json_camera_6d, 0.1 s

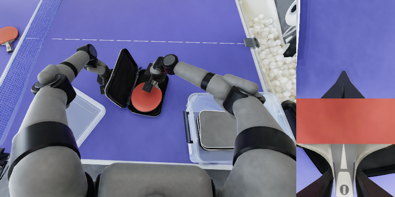R 48 -107 845, 9 25 96, -88 -43 20, 30. L -185 -76 853, 24 47 85, -97 15 19, 0. Camera 775, 0 -42 -91
{"right": {"position": [0.048, -0.107, 0.845], "rotation": [-0.466, 0.866, -0.180, -0.880, -0.432, 0.199], "gripper": 0.030}, "left": {"position": [-0.185, -0.076, 0.853], "rotation": [0.037, 0.873, -0.487, -0.971, 0.146, 0.188], "gripper": 0.000}}

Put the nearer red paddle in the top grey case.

{"right": {"position": [0.048, -0.107, 0.854], "rotation": [-0.465, 0.869, -0.170, -0.880, -0.432, 0.199], "gripper": 0.000}, "left": {"position": [-0.185, -0.075, 0.853], "rotation": [0.037, 0.872, -0.487, -0.971, 0.147, 0.188], "gripper": 0.000}}
